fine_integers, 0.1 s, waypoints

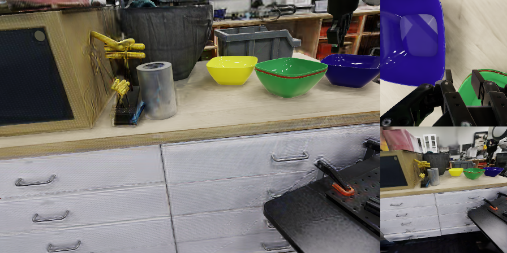R 416 -170 157, 13 -32 -94, -33 88 -35, 30. Camera -100 568 320, 82 -33 -47, -41 -91 -7
41561,-17034,15680,-5371,29795,-5290,3028

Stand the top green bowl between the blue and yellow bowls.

43142,-11160,15680,-4499,30207,-4793,3034
